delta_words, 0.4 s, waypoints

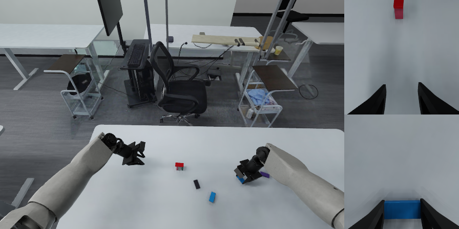R 363 873 361, -31 93 -17, -42 3 91, 43. L -146 782 417, 64 77 -1, -1 0 -100, 38. Base. Camera 887, 0 73 68, 100 0 0

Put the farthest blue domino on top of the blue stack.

R left 1 up 1 away 3 tipaway 1 cw 1 close 6 L right 0 open 1
